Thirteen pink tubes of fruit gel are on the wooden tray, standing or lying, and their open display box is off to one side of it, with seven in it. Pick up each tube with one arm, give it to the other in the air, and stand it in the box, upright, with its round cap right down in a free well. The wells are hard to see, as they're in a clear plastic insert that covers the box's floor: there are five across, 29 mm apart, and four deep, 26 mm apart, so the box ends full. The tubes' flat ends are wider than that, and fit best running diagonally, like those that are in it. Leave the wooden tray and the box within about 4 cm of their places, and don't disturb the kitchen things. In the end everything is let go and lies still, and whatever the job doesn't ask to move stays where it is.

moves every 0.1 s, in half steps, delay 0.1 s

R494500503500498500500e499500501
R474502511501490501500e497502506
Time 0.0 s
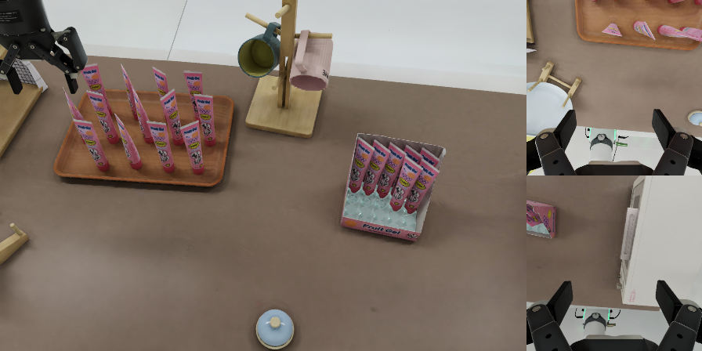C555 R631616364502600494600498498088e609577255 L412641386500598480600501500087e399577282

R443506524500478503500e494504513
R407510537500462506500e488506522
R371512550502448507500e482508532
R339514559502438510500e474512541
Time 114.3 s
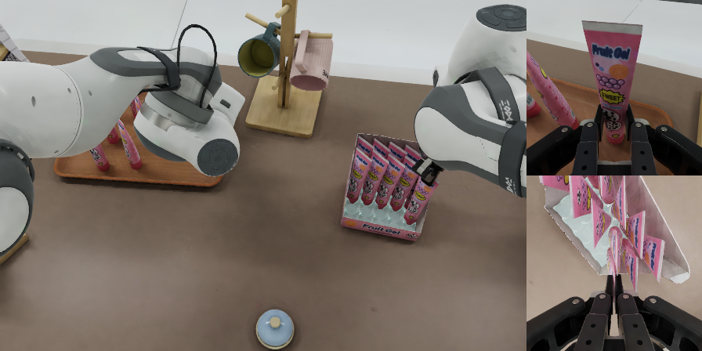C555 R573679369500600500575499566005e600577257 L461699441478549584597500525027e417598314

L502510491
L502510491
R499502501500498500514 L502502491
R499502501500500500506 L502494491
R499502501500500500507 L505468483497502500490
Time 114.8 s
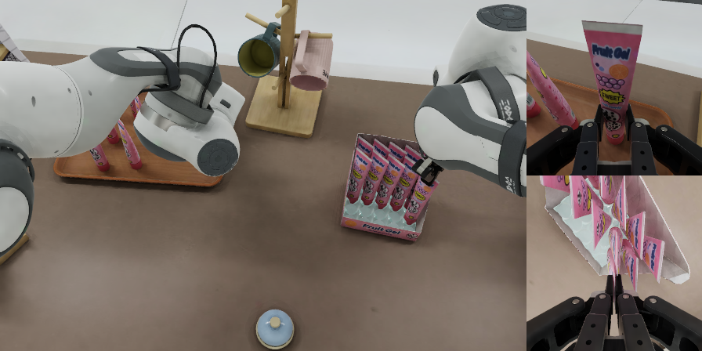C555 R573679369500600500575500566010e600577258 L461699441478549584597500525027e417597314

L509440476497506500490
R501490501 L519422455497510500490
R500482500 L524406438499510499490
R500476500 L523404424500510500490
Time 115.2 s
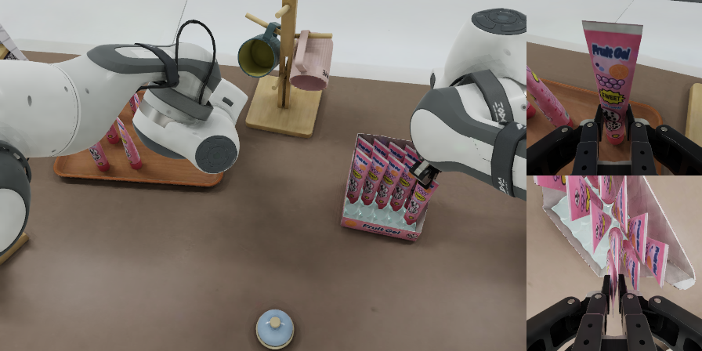C555 R572681370501600500575500566011e599578258 L465696440483550585598500520027e417596312

R501470499 L527414408501510501490
R501464496 L530424398500510503490
R503458494 L533434392500510503490
R504460490 L518446411500508503490
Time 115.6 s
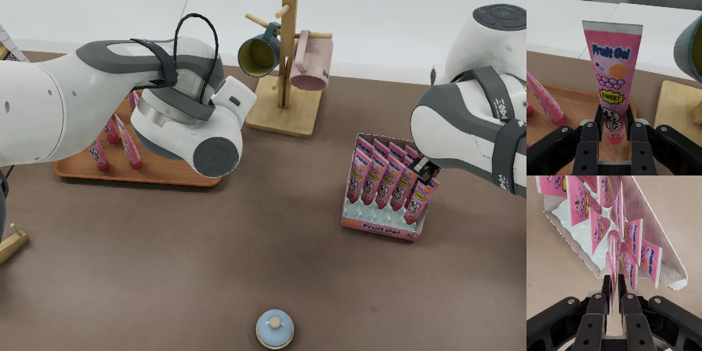C555 R572679371500600501575499566011e599578258 L473688432490550586599499512027e416591305

R501450487 L517448413500508503490
R498438485 L517448413500508503490
R496428483 L525444407503508503490
R498434482 L516448420503506503490
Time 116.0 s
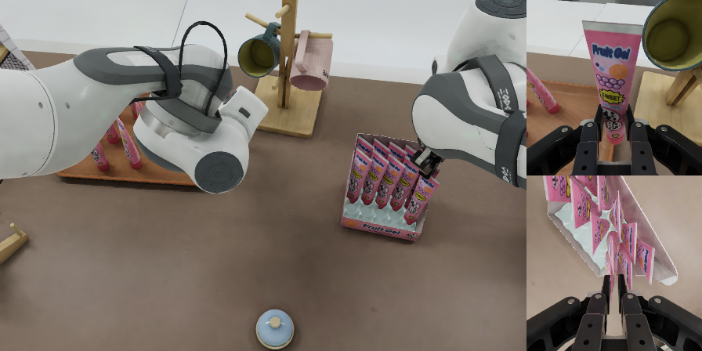C555 R572675372500600501575499566011e599578258 L480684422496551586600499506027e415587299

R485426478499500499518 L517446416503506503490
R473420476499500499518 L517444413503506503490
R463410475500500497518 L522442407503508503490
R469422477500502497505 L512448419503506503490
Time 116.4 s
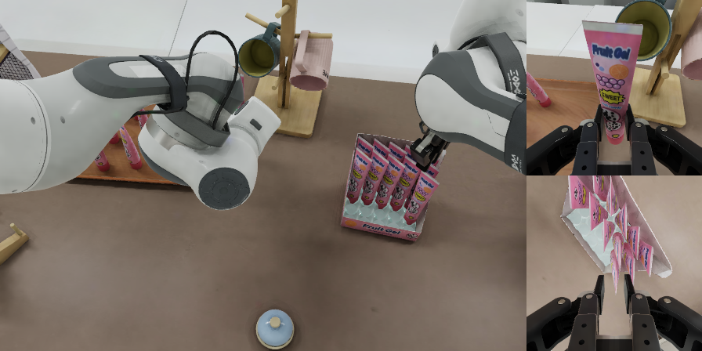C555 R569667371499600500574501568027e600577257 L488680413502550587600498499027e415584294

R466422478 L513448417503506503490
R463420475500506497500 L514448416503508503490
R456412474501506496500 L521446408503510503490
R465424476501506496500 L509450422504506504490
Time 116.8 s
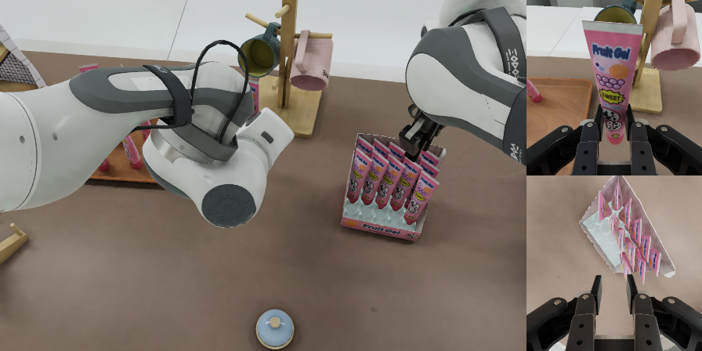C555 R562658370498600500573501569030e599577256 L495676404508550586600498493027e414582288

R464422478501506496500 L510448420504506504490
R464420478500506494500 L513448417504506504490
R458414478498508496500 L520446410504508504490
R468426482500508494500 L509452425504506504490
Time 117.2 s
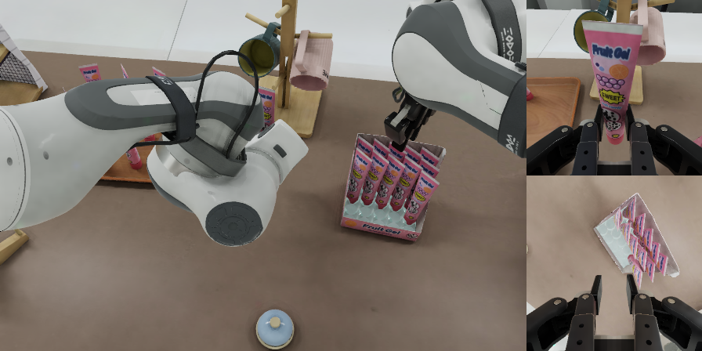C555 R554649368498600500572501570030e598577256 L502671395513549586599497486027e414580283

R462428485501508496500 L509452422504506504490
R458428486500508494500 L509452419506506505490
R451422488498510496500 L517450413506508505490
R460434491498510496500 L506456425506506503490
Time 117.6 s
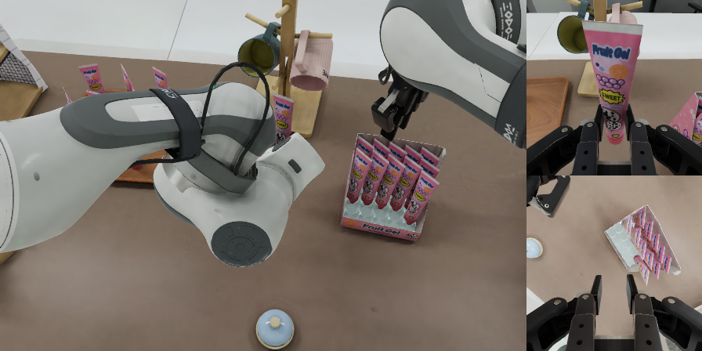C555 R548640367498600501571501570030e597577256 L509668387518549586598498481027e413579279

R456436492498510496500 L506454425506506503490
R451438491500510494500 L506452425507506504490
R446434488498510496500 L514450416507508504490
R456444489500510494500 L505456429507506504490
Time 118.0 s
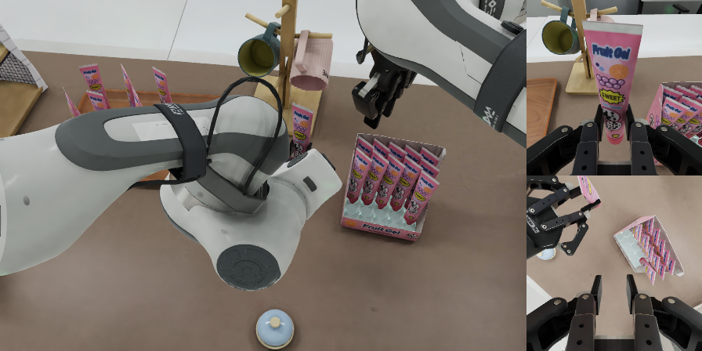C555 R539631365498600500571501570030e592579258 L517663377524547585596498474027e412578274

R453454490500510494500 L497456438507506504490
R453466490501510496500 L486458450507504504490
R451474488500510497500 L484460455506504503490
R457476488500510497500 L481462458504502504490
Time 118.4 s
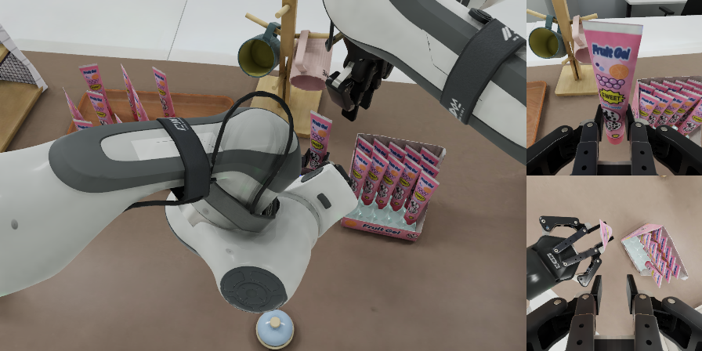C555 R531627364499600500571501571030e587580261 L523659369529546584595498468027e412577271

R467478489498510496500 L478464461504502504490
R481478491498512496500 L474470469504500504490
R487478491500512497500 L470472473506498503490
R491480492500512497500 L468474479506498503490
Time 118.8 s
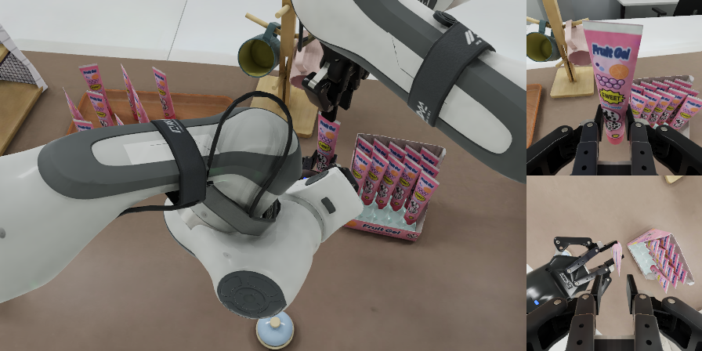C555 R524626363499600500570501571030e583582262 L525656366532546583594498465027e411577269

R491480489500510497500 L466474480504498504490
R489480488500510497500 L466474480504498504490
R488480489500510497500 L465474482506498503490
R488482489500512497500 L464474483506498503490
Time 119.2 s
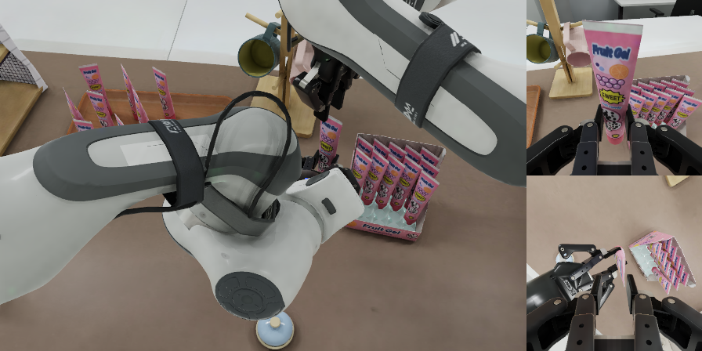C555 R521626363499600500570500571030e581583263 L526655366533545583593498463027e410577268

R494482489500512497500 L464476486506498503490
R501482490500512497500 L464478486506498503490
R505482491499512499500 L463480488504496504490
R508482491499512499500 L461480489504496504490
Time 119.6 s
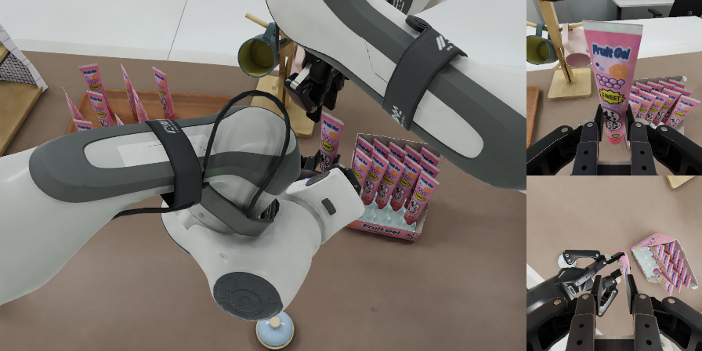C555 R519626363500600500570500571030e580584264 L526655365534545582593498463027e410576268

R511480491499512499500 L461480489504496504490
R508484494500508497500 L461480489506496503490
R508488497 L464480489506496503490
R507494501 L473478491504496501490
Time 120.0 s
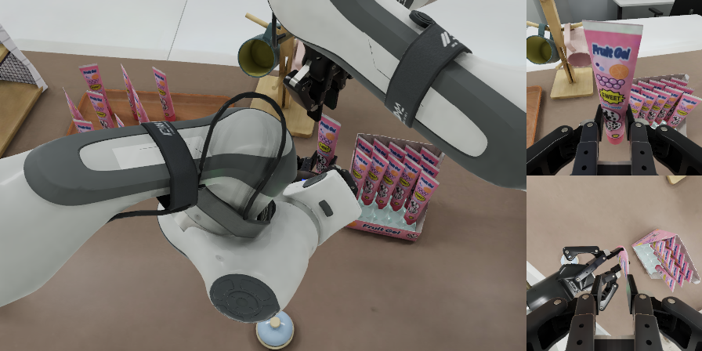C555 R519624362500600500573500568030e580584264 L524655364533545583593499463027e409576266

R506500503 L484480494
R506502503 L494484497
R504502501 L501492501
L506502503
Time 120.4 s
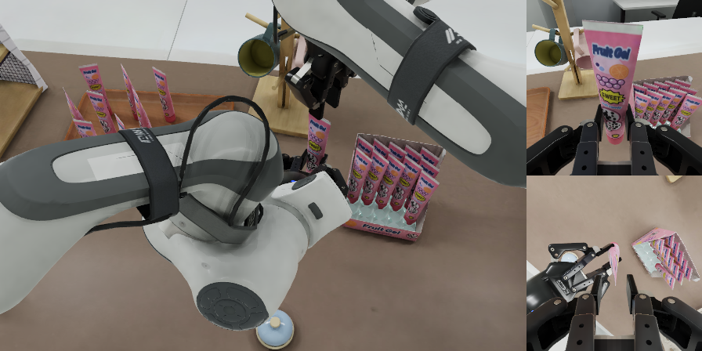C555 R520623362500600499574500567030e580584264 L520652363532544584593500464027e406576262

L507506504
L507506504
L507506504
R503502503 L507506504
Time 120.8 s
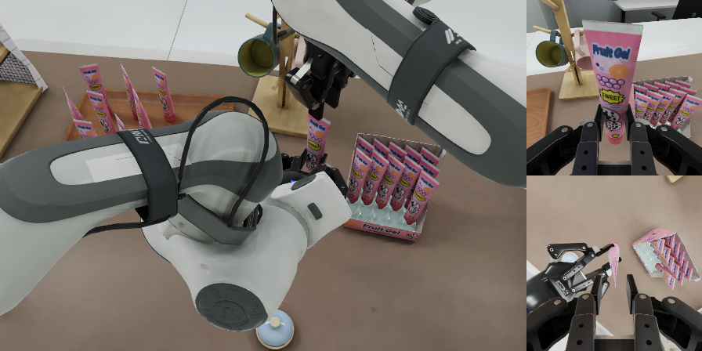C555 R520623362500600499574500567030e580584264 L520651363532544584593500464027e406576262

R503502503 L507506504
L507506504
L507504504
L507502504
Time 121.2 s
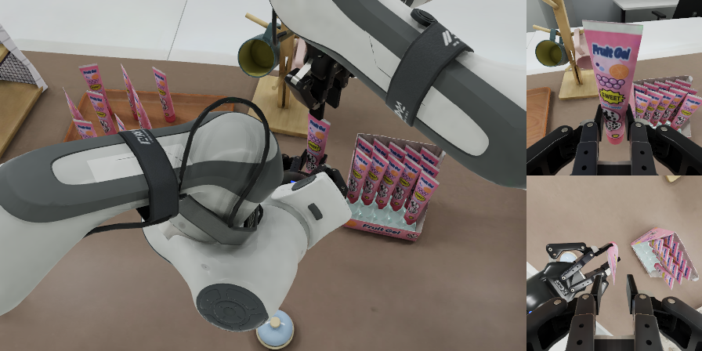C555 R520624362501600500574500568030e580584264 L520652363532544584593501464027e406576262

L507498504
L509496502
L507494501
L504496501
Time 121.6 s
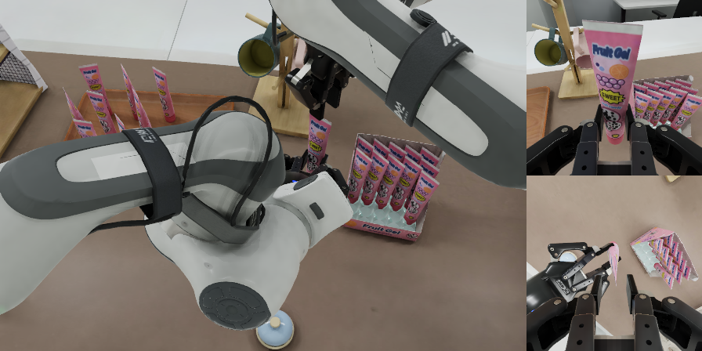C555 R520624362501600500574499568030e580584264 L521652364532544584593500464027e407576263

hold
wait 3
R500508503499494501500
R499514504496486502500
R500522506496482502500
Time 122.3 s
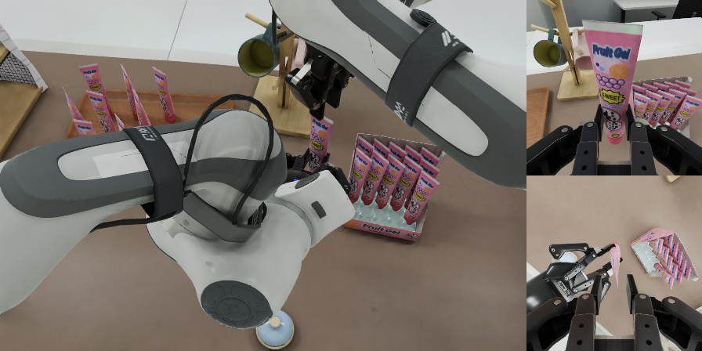C555 R520624362501600500573499568030e580584264 L521652364532544584593500464027e407576263

R497530506496482502500
R497524503496486502500
R494524500496490504500
R494522500497494506500
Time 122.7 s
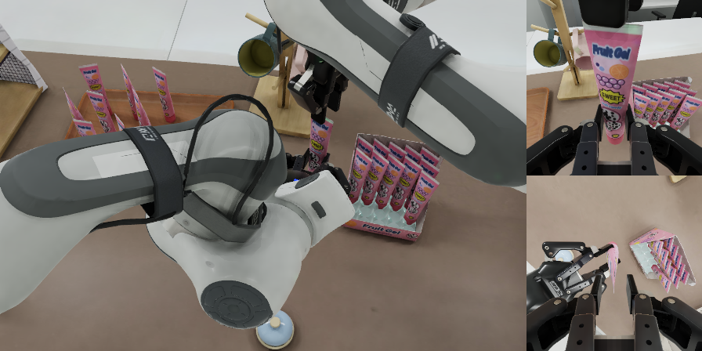C555 R521627363503600498569500572030e579584265 L521652364532544584593500464027e407576263

R494522500499496507500
R496522499499496507500
R496522496497496506500
R495520493497496506500
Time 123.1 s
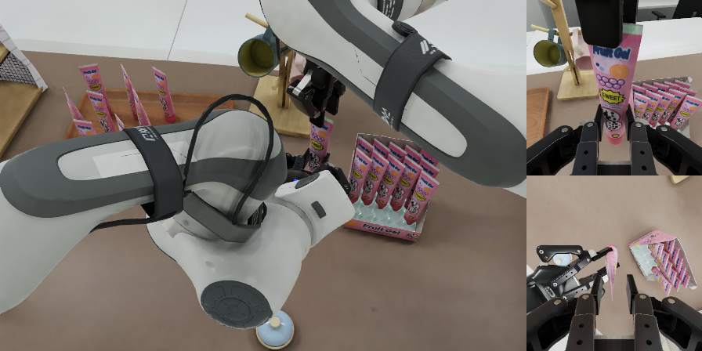C555 R521630364503600498569500573030e579584265 L521652364532544584593500464027e407576263

R495516493499496507500
R495510493500496506482
R497506492500496506482
R497502489499496507483
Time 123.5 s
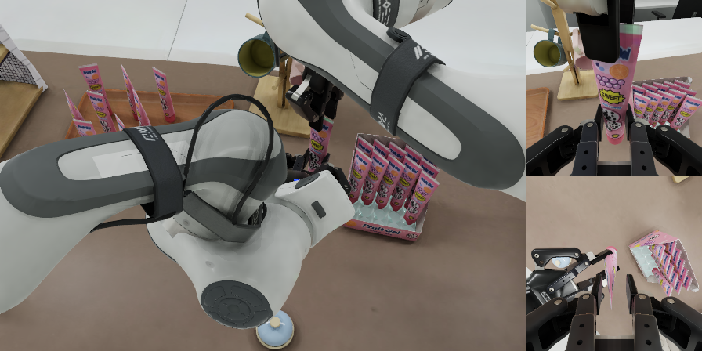C555 R520632364503600498569500573022e579584265 L521652364532544584593500464027e407576263

R498500490499496507500
R501500490500496506500
R499500489499496504500
R499498489
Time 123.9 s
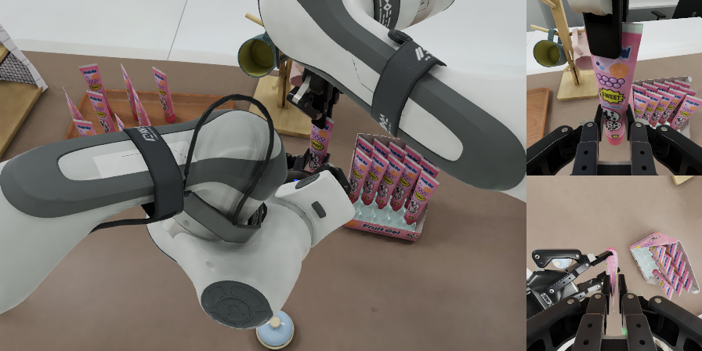C555 R520633364502600498568500573012e579584264 L521652364532544584593500464027e407576263

R500498492
R497500494
R496500499
hold
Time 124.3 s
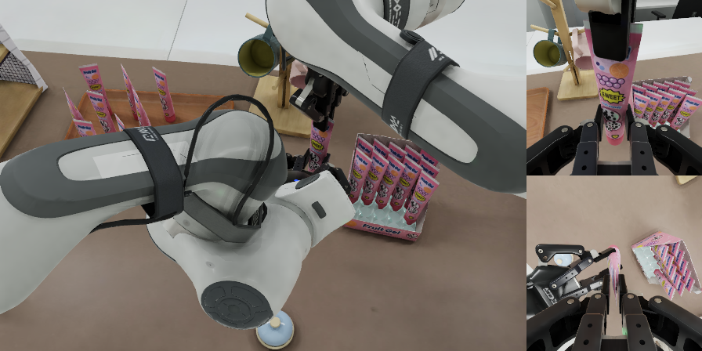C555 R520632362501600498567501574012e581583263 L521652364532544584593500464027e407576263

R497502503500500500488
R499500504500500500488
R499500504500500500488
R497500503500502500495
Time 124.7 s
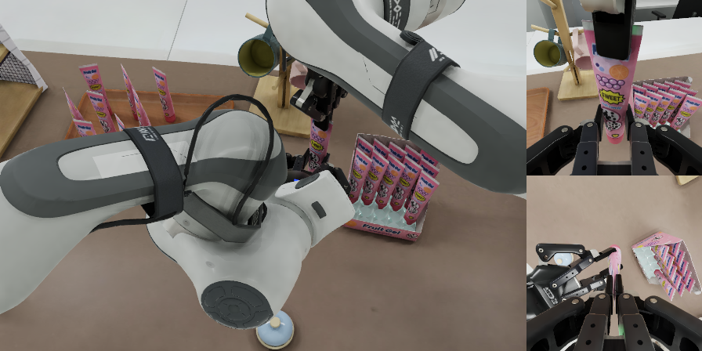C555 R520632362501600498567501574005e581583263 L521652364532544584593500464027e407576263

R497500503500502500495
R497500503500502500495
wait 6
L499500499500500500531
L499500499500500500531
L499500499500500500531
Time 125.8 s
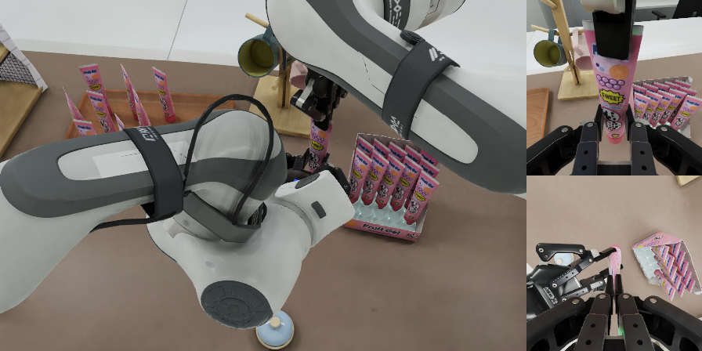C555 R520632362500600498567502574005e581583263 L521652364532544584593500464032e407576263

L499500499500500500521
L499500499500500500507
hold
hold
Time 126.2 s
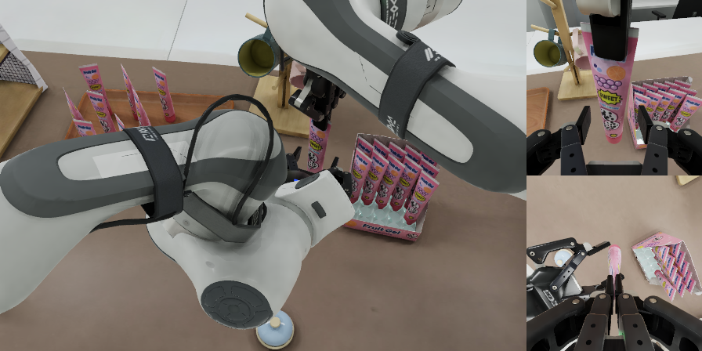C555 R520633363500600498567501574005e580583263 L521652364532544584593500464057e407576263

hold
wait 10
R505500507 L497494489
R508500515 L492488476
R527510527 L476482464
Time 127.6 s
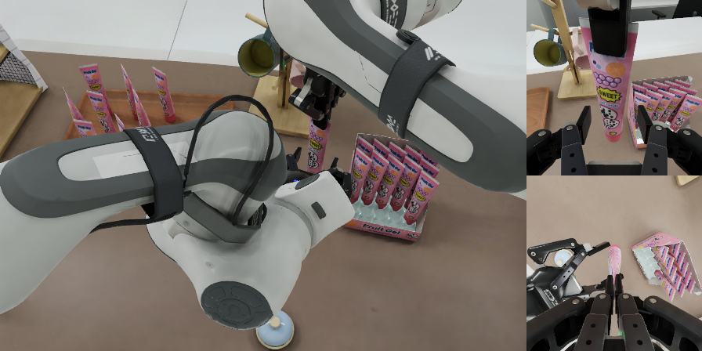C555 R520632363500600498567501574005e580583264 L521652364532544584593500464057e407576263

R544520535 L458476454501498501500
R562534530500500500495 L438488470501494501500
R575546519500500500495 L423502490500490500500
R581556509501500501495 L414516508500488500500
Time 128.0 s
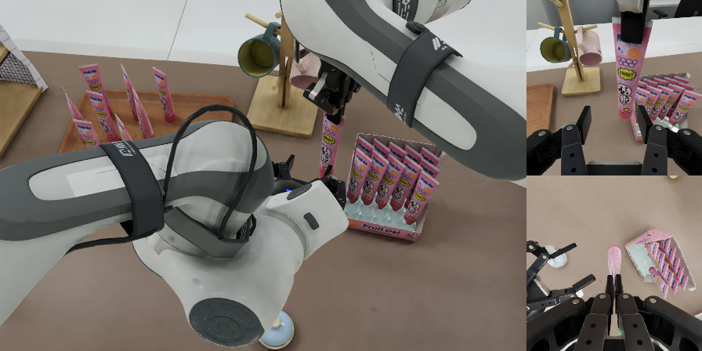C555 R525634366501600497570501572005e581584265 L518651359531545584594500465057e404575258

R585558496 L411530524497486500500
R591556486504496501495 L412536531496486499500
R597552480506496500495 L414538535496486496500
R575538477506494500495 L438526527497490494500
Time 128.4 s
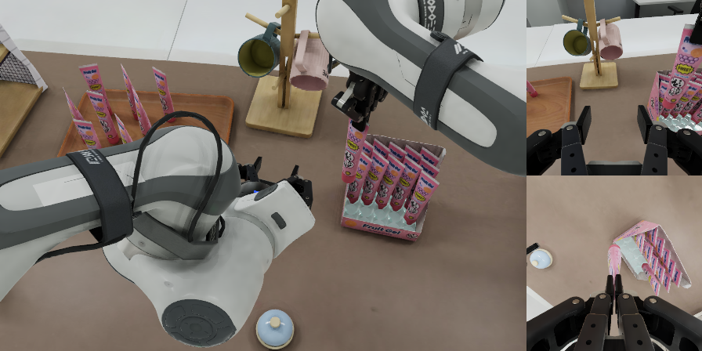C555 R538643370502600497574501568005e585582263 L504655362523546586596502473057e400575253

R572540477506492500495 L438524527500490494500
R574544478506492500495 L435524530501490496500
R584550482506494500495 L424528533501488496500
R569542484504494498495 L439520528501490496500
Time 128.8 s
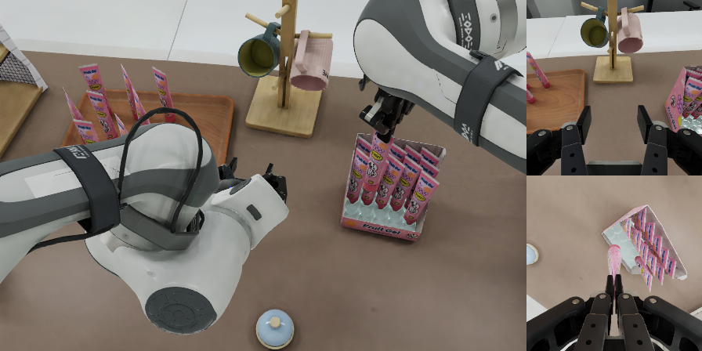C555 R548649369502600497575500566005e592579260 L494661366518548586598501479057e399575253

R564544483504492498495 L436520529501490496500
R559548486506492500495 L435522530501490496500
R560556487507492498495 L425526535503490497500
R549546488506490500495 L439520528503492497500
